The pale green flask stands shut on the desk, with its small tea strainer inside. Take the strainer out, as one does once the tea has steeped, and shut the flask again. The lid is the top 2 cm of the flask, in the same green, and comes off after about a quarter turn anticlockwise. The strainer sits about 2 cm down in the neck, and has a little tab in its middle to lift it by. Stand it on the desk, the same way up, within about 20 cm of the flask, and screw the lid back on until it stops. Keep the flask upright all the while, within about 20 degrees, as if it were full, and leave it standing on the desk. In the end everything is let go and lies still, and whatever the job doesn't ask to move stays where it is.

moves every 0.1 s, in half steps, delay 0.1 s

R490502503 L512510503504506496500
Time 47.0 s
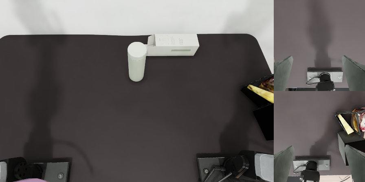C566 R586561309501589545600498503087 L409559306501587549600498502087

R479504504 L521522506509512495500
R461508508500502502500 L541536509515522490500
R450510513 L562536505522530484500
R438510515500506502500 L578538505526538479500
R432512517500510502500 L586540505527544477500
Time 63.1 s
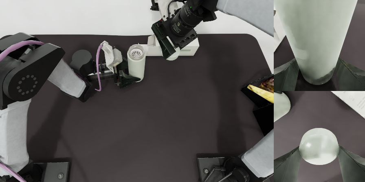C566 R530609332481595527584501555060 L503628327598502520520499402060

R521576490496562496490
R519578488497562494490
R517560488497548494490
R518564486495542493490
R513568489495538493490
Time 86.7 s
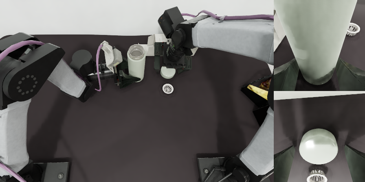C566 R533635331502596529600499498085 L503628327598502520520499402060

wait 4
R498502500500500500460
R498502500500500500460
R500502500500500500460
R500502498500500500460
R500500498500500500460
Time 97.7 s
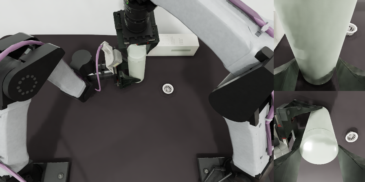C566 R500598326498596527599498512060 L503628326598502517517499402060

R500504504504564502490 L497502506
R497504506504548502490 L497502506
R495502508504534502490 L497502506
R497504506504522500490 L497502506
R497504506504518502490 L497502506
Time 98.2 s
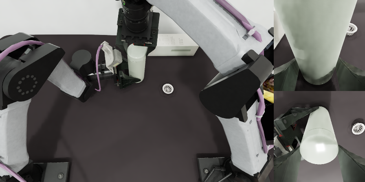C566 R500598326506596527599498488060 L503628326598502517517499402060

R498504504504518502490 L497502506
R498504504504518502490 L497502506
R500504504502516502490 L497502506
R500504504502516502490 L500502504
R500504504502516502490 L499502506
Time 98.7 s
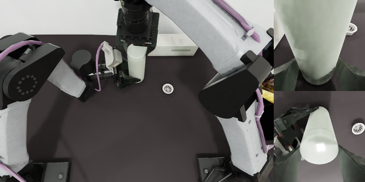C566 R500598326506596528599497488060 L503628326598502517517499402060

R500504504502516502490 L497502506
R500502504502514502490 L499500506
R502502504502512502490 L499500506
R502502504502510502490 L499500506
R502502504500508502490 L499500506
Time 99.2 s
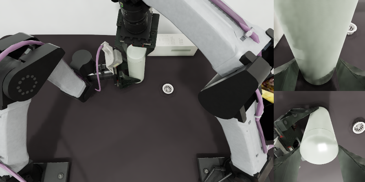C566 R500598326507596528599497484060 L503628326599503517517499401060

R500502504500506502490 L497500506
L499500506
R498500502500520502490 L499500506
R500502502500534502490 L499500506
R498500502500528502490 L500500504
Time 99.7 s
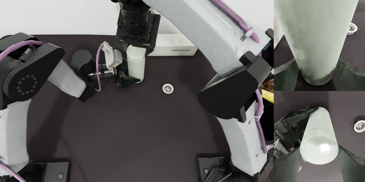C566 R499598326509595528597498477060 L503628327598502518518499402060

R498500500498514502490
hold
R496500498498494502490
R496500496496492502490
R498500496496492500490
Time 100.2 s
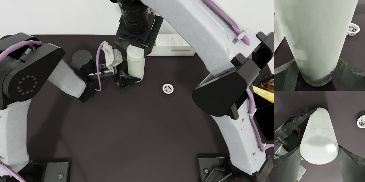C566 R499598327512595528594498465060 L503628327598502519519499402060

R496500496496492500490
R498500498498494500490
R498500498498494500490
R500500498498494500490
R498500498498494500514
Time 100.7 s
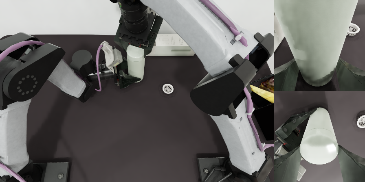C566 R499598327512595528594498465060 L503628327598502519519499402060

R498500496498494500514
R498500498498494500512
R506492501502490498500 L502502484498510500490
R506490501502490498500 L504502478498512500490
R506492499502490496500 L504502478500514500490
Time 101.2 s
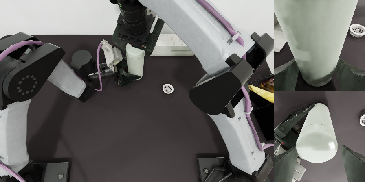C566 R499600327511596526593499463072 L503628330597502525525499403060

R506488497502492498500 L504502480500512500490
R506488497502494498500 L504502482500510500490
R504486498502480500500 L502502486500508500490
R502482498504464500500 L501502492
R500482498502452502500 L501502494
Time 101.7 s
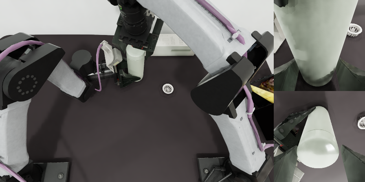C566 R499601327511596527596497472072 L503628328598502521521499402060

R500482496500448502500
R503484494498446500500
R501486492498444502500
R499488492498444502500
R499486492498442502500
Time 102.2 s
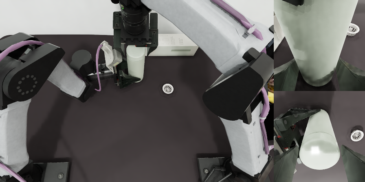C566 R499600327501596529600497506072 L503628327598502519519499402060

R501486494500444502500
R502486496500444504500
R504484496500460504500
R506482499500478502500
R506484501502490502500
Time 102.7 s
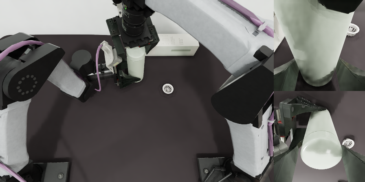C566 R499601326493596526594498535072 L503628327598502519519499402060

R506484503
R506484503
R506484503
R506484503
R506488505
